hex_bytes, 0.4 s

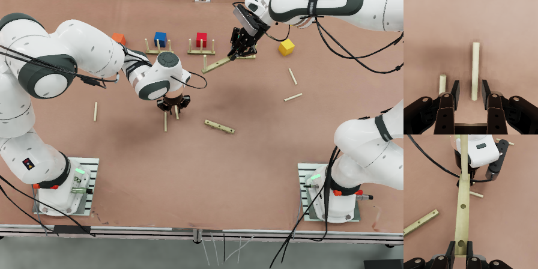R 132 926 740, -55 79 -29, -47 0 88, 17. L -98 1141 615, 0 100 -1, 98 0 19, 34. Camera 1169, 1 91 40, 100 -2 0

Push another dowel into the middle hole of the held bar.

800800800800800800FF77FE7FD8328008008009A7
